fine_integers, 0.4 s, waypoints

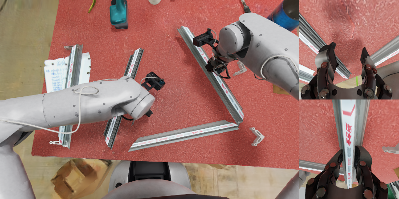R 503 -268 89, -1 0 -100, 43 -90 0, 25. L 359 22 73, 8 -7 -99, -68 -73 0, 51. Camera 234 -2 753, 22 -1 -97, -4 -100 0
50301,-26828,8867,-30642,-6843,105,2511,35855,2173,7322,28838,-11381,1496,5149

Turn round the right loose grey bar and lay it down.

48904,-27689,9378,-29201,-11465,-65,1144,39884,6811,6632,30273,-7909,667,5162
